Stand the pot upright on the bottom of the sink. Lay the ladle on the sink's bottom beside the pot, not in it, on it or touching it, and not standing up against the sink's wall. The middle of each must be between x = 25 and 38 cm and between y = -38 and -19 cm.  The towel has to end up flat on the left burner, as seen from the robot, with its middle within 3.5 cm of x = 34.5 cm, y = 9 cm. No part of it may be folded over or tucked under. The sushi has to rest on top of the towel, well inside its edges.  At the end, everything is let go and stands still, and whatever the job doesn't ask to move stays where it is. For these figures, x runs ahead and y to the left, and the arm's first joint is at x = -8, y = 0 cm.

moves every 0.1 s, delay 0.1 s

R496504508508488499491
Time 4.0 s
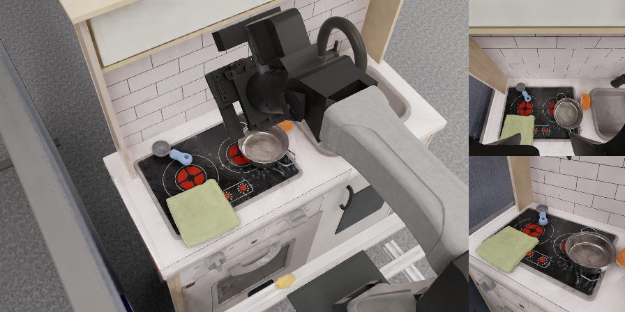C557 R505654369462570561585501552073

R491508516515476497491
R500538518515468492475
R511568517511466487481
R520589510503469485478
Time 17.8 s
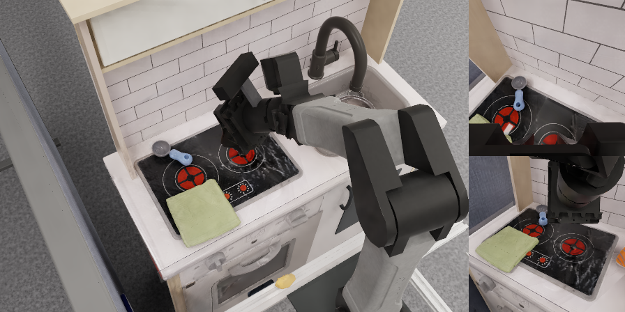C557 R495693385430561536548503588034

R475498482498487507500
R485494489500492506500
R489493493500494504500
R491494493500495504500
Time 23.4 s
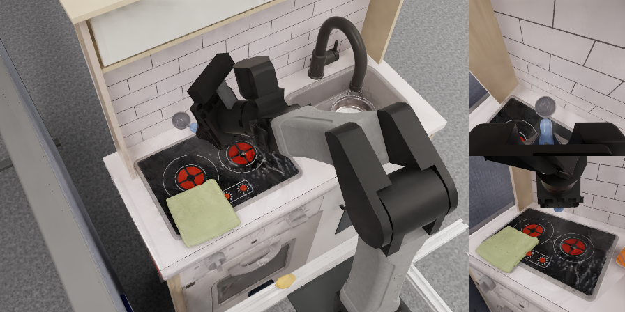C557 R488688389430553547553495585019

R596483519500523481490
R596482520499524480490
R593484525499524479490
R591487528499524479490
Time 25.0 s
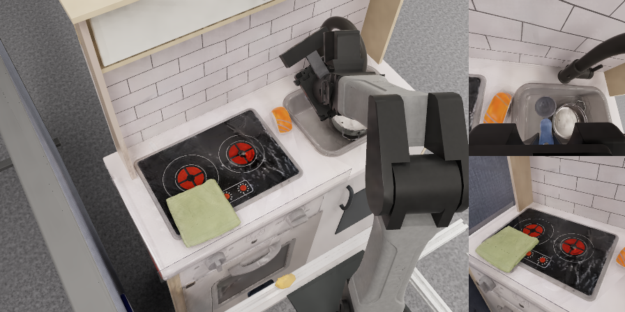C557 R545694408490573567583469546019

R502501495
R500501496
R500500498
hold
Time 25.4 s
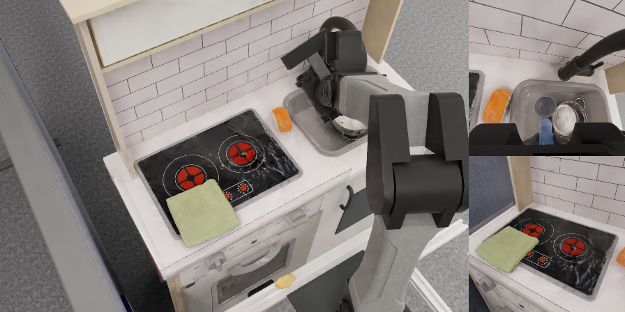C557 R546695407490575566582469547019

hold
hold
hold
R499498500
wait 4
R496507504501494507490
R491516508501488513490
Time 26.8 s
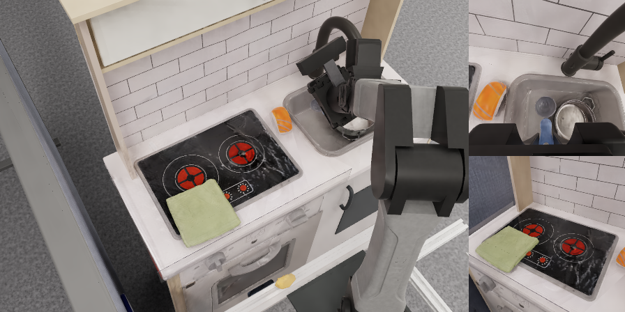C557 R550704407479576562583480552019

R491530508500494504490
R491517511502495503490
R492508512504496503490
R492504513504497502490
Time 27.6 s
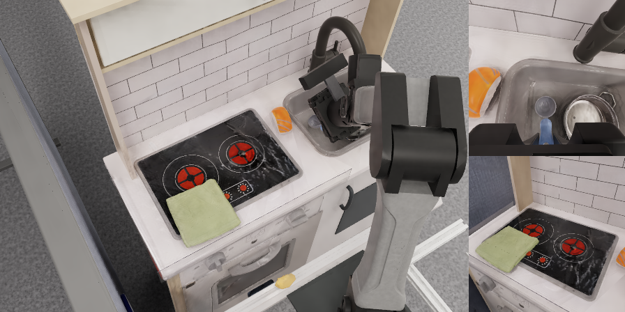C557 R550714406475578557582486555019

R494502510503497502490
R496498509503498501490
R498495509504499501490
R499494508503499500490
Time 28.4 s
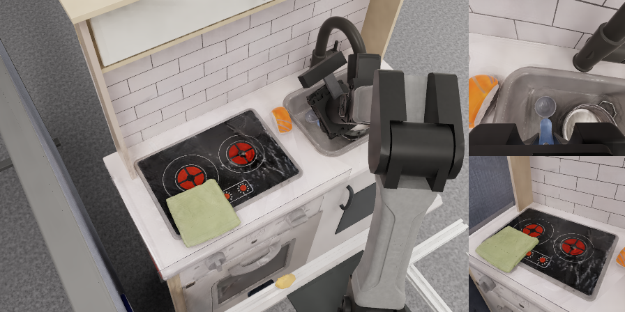C557 R549714409472575560581485556019

R500503497
R500503497
R500502497
R500502497
R500502497
R500502497
R500502497
R500506498
R501511498
R500510498
R500506500
R501500502501501500514
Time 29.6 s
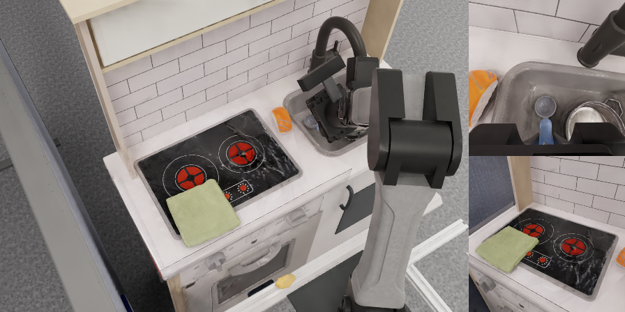C557 R549717409472577558581487557018

R501499502501501500512
R501499502501501500512
R501499502
R501499502
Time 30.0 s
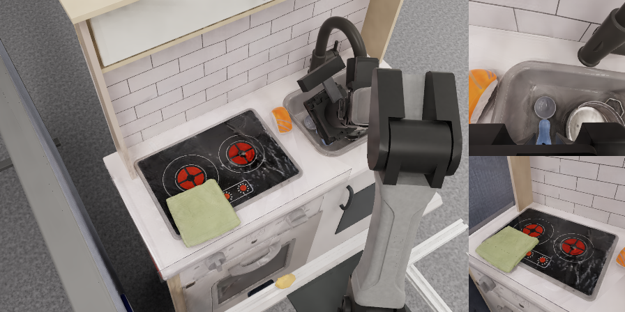C557 R549717408472577558581487557029

R501499502
hold
R500485500502500500500
R499471499504500500500
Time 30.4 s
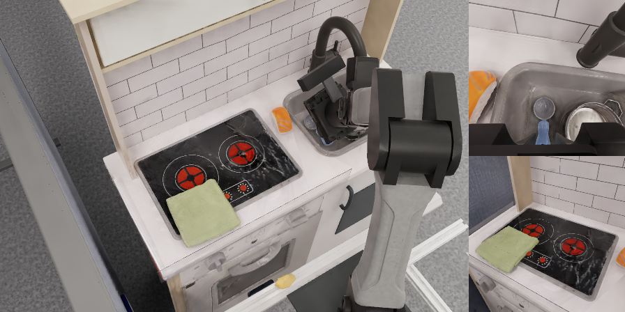C557 R549717409472576558581486557029

R499457498505501500500
R499445498506502500500
R498439494503509502500
R497441489498515504500
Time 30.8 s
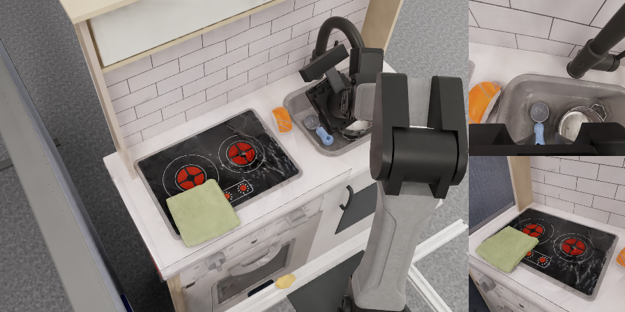C557 R549707411473572564582482555029

R483454478492522507500
R470462470489527509500
R455470466489526509524
R448475467489524509524
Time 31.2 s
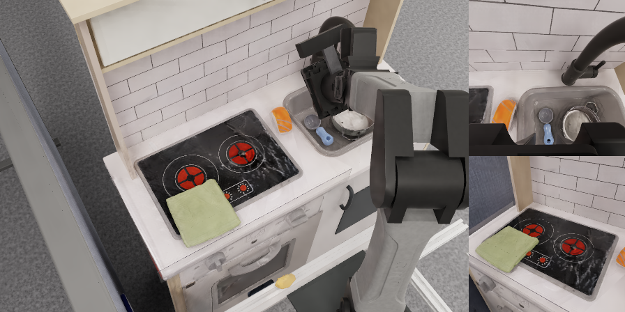C557 R541694407478572566590489542035

R460489470489519506515
R476498475489516503500
R494498483492512501500
R506495490495510499500
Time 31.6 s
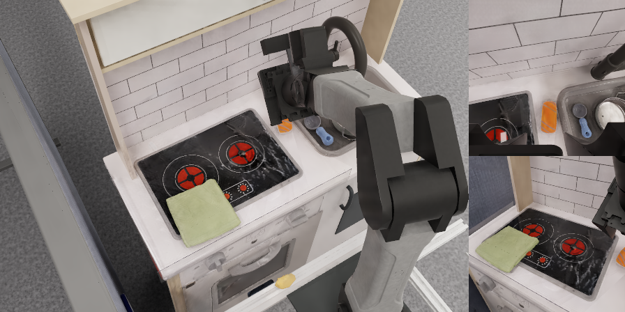C557 R525692400479577561594500533055

R508492494497507499500
R507491495498506499500
R506491496499505499500
R505491496499504498500
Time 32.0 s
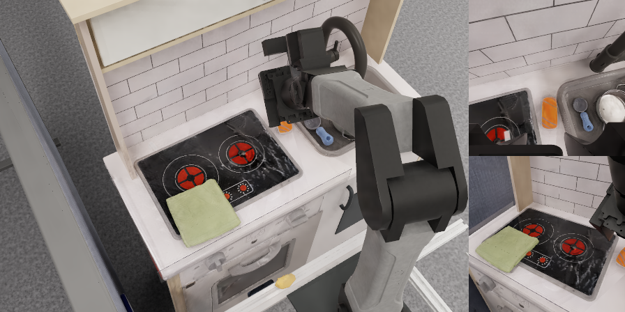C557 R525693399482578560596501528055

R505491497499503498500
R504491498
R502492499
R501495499
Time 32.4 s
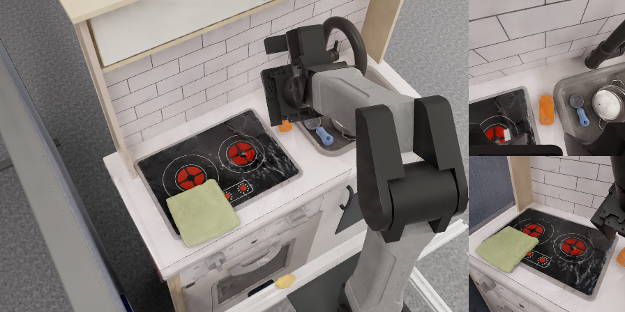C557 R526692398485580559597499525055

R500498500
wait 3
R496505517505498501500
R492510532509497502500
R490521540509497502500
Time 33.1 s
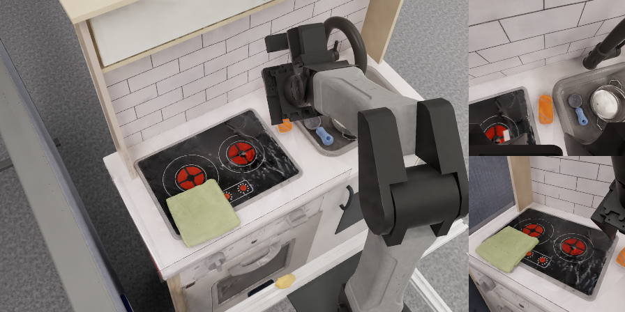C557 R526691399485579560597499525055

R489533542506496502500
R493541526502496500500
R496542511499496500500
R497528504499496500500
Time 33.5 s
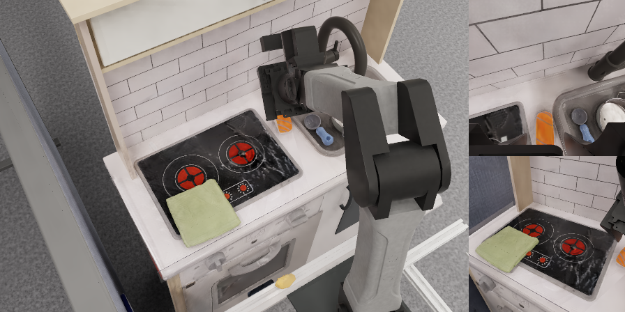C557 R525699407485577562597499525055

R497520502499496500500
R498518500499497500500
R498518499499497500500
R498518499499497500500
R498518499499497500500
R498518499499497500500
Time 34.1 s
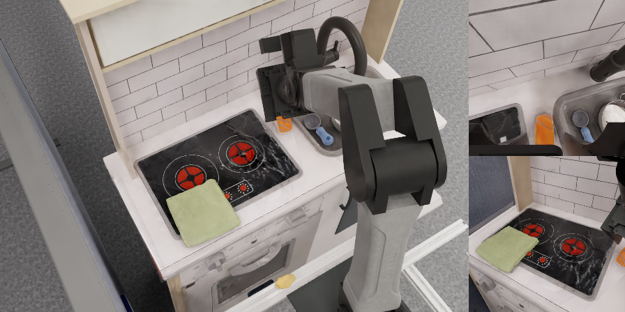C557 R525700408485577562597498525055

R498518498498497500500
R498515496497497500500
R498508497
R498501499
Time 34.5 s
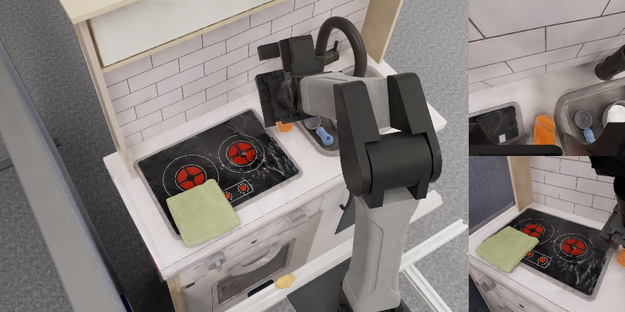C557 R524704407484578561596498527055

R499498500
hold
hold
hold
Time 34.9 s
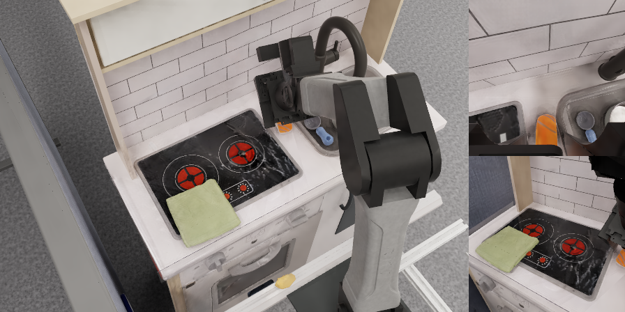C557 R524705407483578560596499529055

R501499500500501500460
R501499500500501500460
R501499500500501500460
R501499500500501500475
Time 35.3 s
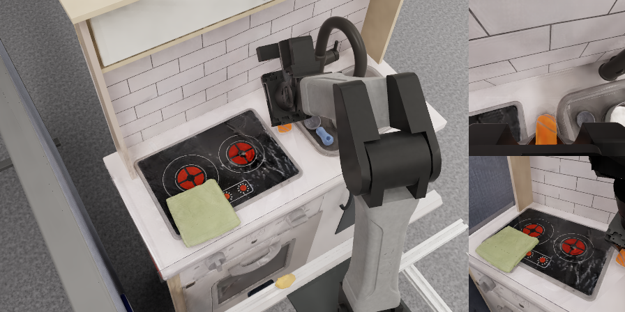C557 R524705407483578560596499529026

R501499500500501500475
R501499500500501500475
R500478504504501501490
R499457507507500502490
R495455494506499502490
R491455481505498502490
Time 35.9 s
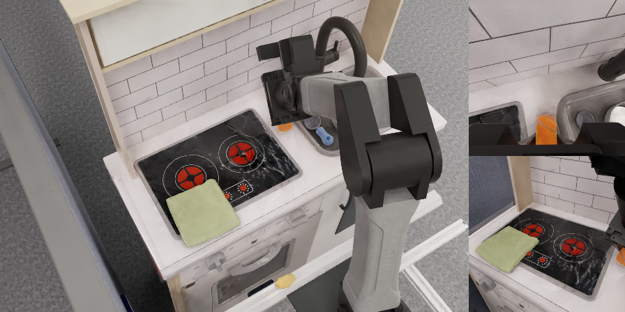C557 R524702407483577561596499529026

R477462464505495502490
R466476446502492502490
R454488431498489501490
R452490428497489500490
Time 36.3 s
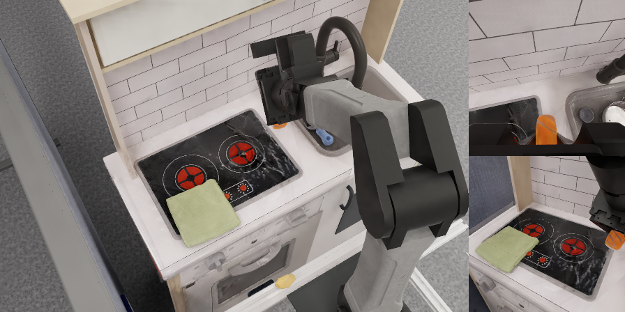C557 R517691397476572565594499535026

R454488430498490500490
R457487432499492500490
R457489435500491500490
R456491437501491501490
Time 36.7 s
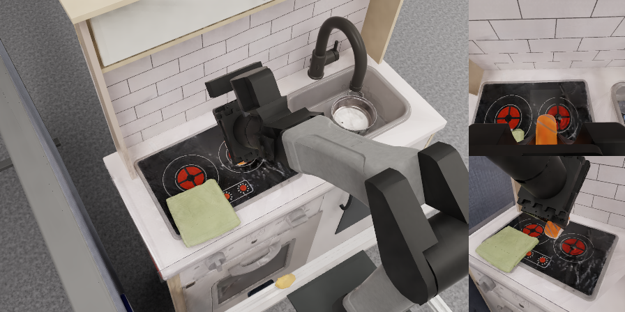C557 R499688375463572559586501552026

R461499449501492501490
R466506460502494501490
R486519475499498498490
R499526485498501496490
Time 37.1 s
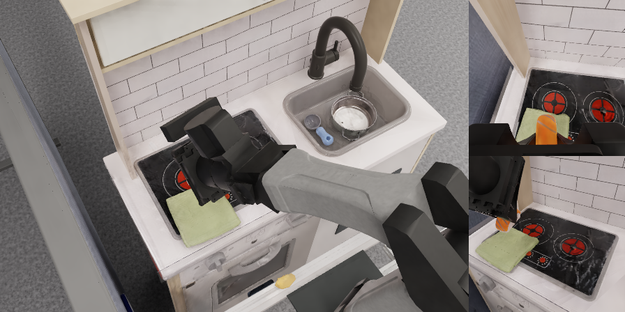C557 R485689356453571552576502565026

R504519495499503497490
R502512500500503498490
R499502503502503500490
R497498505503503501490
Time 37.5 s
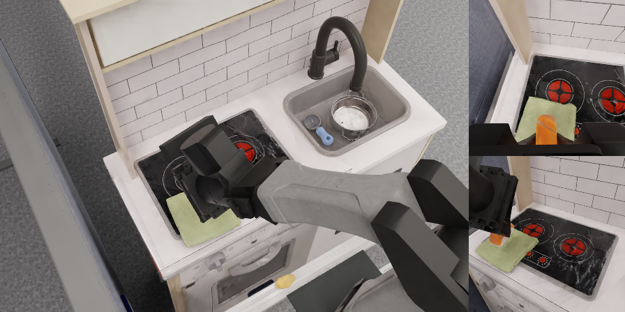C557 R486695353456575550576502565026

R498498504502503501490
R499499503502503500490
R499500502
hold
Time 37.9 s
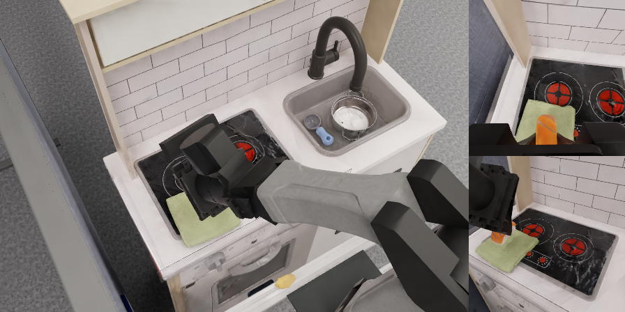C557 R485694354456574552577501563026

hold
hold
hold
hold
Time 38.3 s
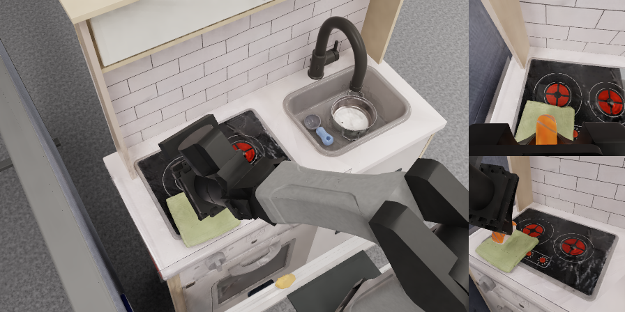C557 R485694354457573553578501562026

hold
R497507501499499499490
R495515503498499498490
R497519501497499497490
R500518498496499497490
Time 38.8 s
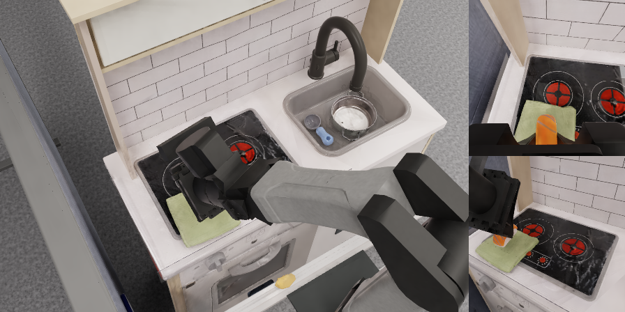C557 R485698354459575551578500563026

R500507499
R499502499
R499500500500499501531
R499500500500499501531
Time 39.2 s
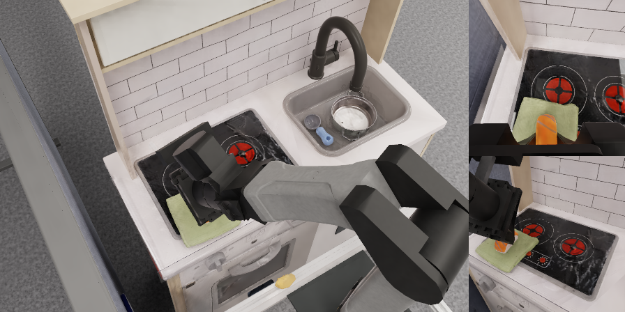C557 R485701354461577550578499563026

R499500499500499500529
R500501499499499500508
R501501498
R501501498
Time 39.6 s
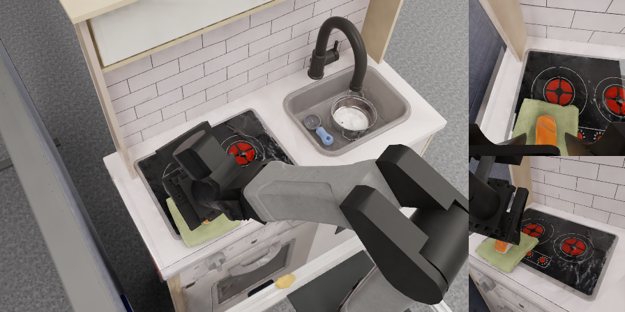C557 R485701354460577550578499563056

hold
hold
hold
R500507499500500500515
R500514499500500500515
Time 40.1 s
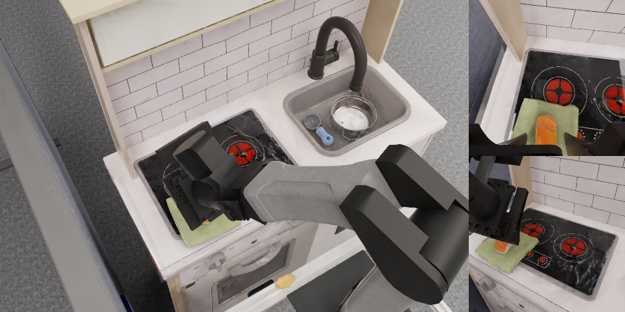C557 R485701354460577550578499563059

R499512500500500500507
R498507502
R495505508500497499500
R492505514499494499500
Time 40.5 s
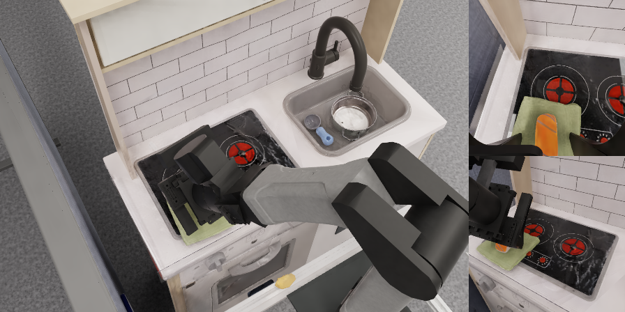C557 R485703354460576551578500563071

R487504525499493499500
R485504533499493499500
R486504537499495498500
R486505537499495498500
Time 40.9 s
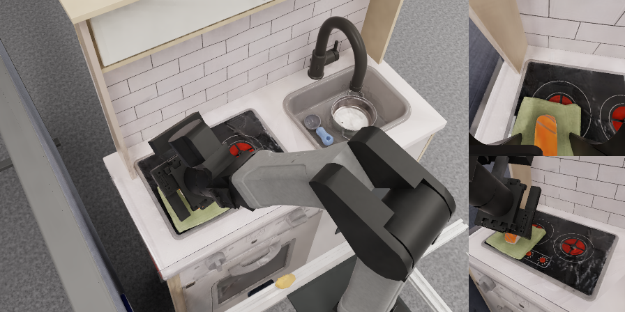C557 R480703363457575550575500566071

R490505532498496497500
R493505527498496497500
R498505517498497497500
R501506509497498496500
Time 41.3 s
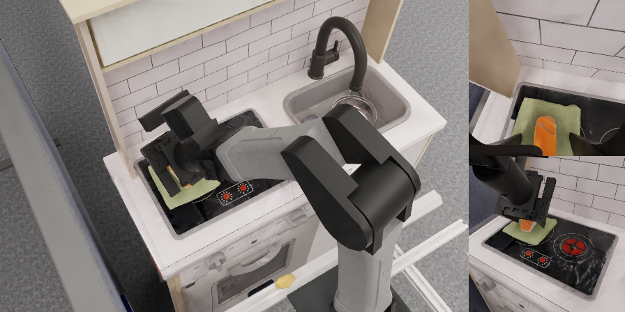C557 R475703374454574550574500568071

R502503504497498496500
R502500503497499497500
R502488503500499499500
R501475504503499502500
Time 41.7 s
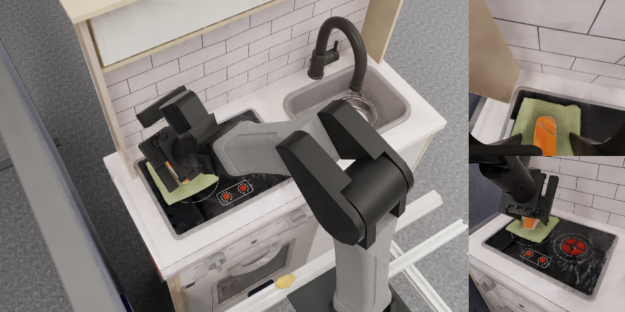C557 R474703375454574549573500568071

R499463506505500504500
R498450508508500506500
R499441509508502507500
R502439508506503506500
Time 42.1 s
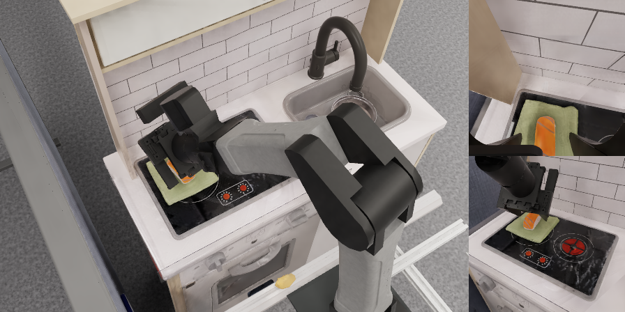C557 R474698375452572551573500568071

R520457497501507502500
R537476486497510499500
R554475486493515497500
R564469488490518495500
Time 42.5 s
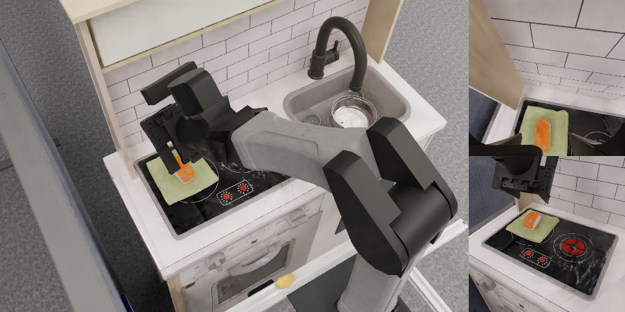C557 R477686375451567555575501566071

R574464492487521492500
R580460491486523490500
R576461489486522490500
R572467485485520490500
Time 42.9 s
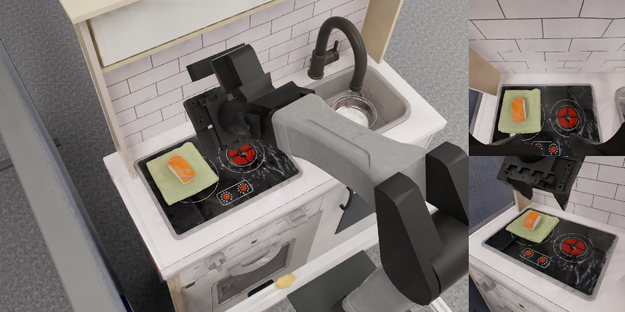C557 R498677375466576555587503550071

R557483482485515491500
R544495482486512492500
R527499483490507494500
R515496488495504496500
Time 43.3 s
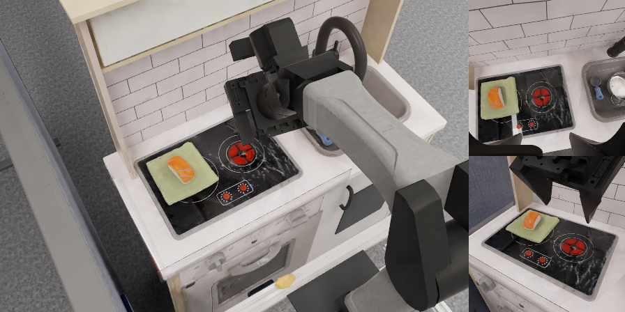C557 R514673373479585549593502536071

R509492494498503497500
R507491498500503498500
R507490499500503498500
R506490500501503498500
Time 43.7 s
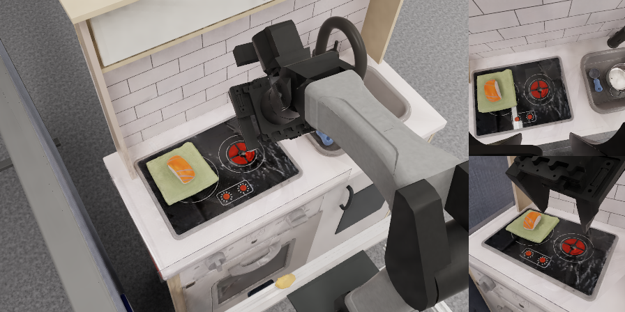C557 R515674371481587546594501535071

R505490501501503499500
R504492501
R503495500
R502497500
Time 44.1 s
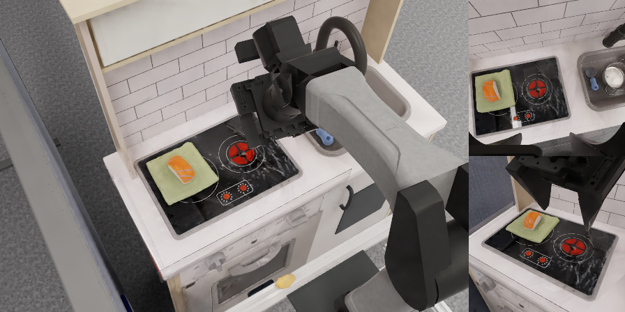C557 R516673371484587546594500534071

R500497500
R500497500
R499497501
R499498501
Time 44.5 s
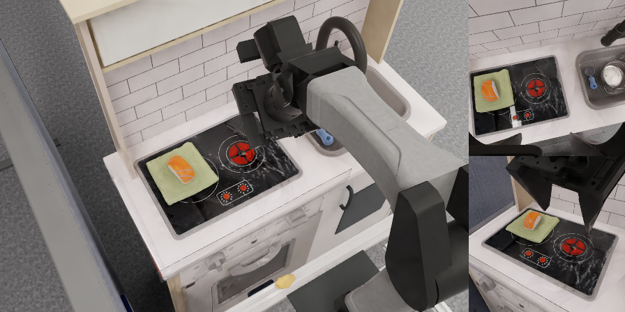C557 R517672371484587546594500533071

hold
hold
hold
hold
